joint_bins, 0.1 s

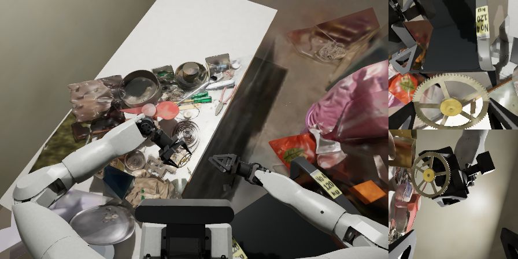R joints -26 -60 67 105 59 17 -41, 448 -78 194, 28 94 20, -23 -14 96, 90. L joints 55 48 -77 -96 22 -26 70, 455 45 169, -45 -68 -58, -60 71 -37, 76. Camera 54 -28 1281, 43 2 -90, 2 -100 -2

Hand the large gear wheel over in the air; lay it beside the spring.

127 128 130 128 128 128 128 255 126 130 130 129 138 133 125 185
